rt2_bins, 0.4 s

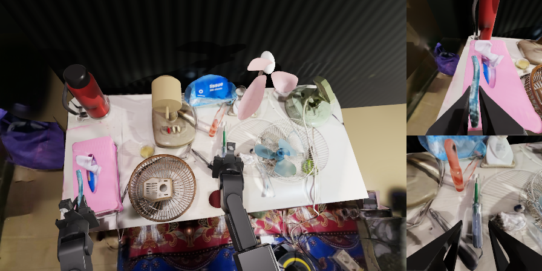R 621 -173 47, 69 -8 -71, -11 -99 0, 48. L 495 302 110, 85 16 -50, 18 -98 -1, 15. Camera 363 -2 967, 35 -10 -93, -8 -99 8

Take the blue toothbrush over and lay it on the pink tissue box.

0 132 126 121 128 128 130 149 128 128 128 128 126 128 148
